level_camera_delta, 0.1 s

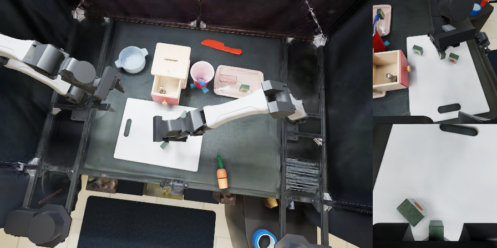R -34 919 166, -48 88 -1, -3 -1 100, 19. L -238 744 260, 66 72 -21, -30 0 -95, 74. Camera 954, 1 97 23, 100 -1 0

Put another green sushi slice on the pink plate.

R502497500500500500481 L500500500500500500501
